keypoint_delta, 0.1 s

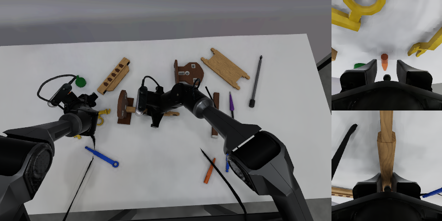R -69 743 244, -55 83 6, -11 0 -99, 18. L -327 742 271, -47 74 49, -72 0 -69, 34. Camera 774, 0 95 31, 100 0 0

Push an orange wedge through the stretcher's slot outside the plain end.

R500500500499500485502500515 L494507504498502496505501502
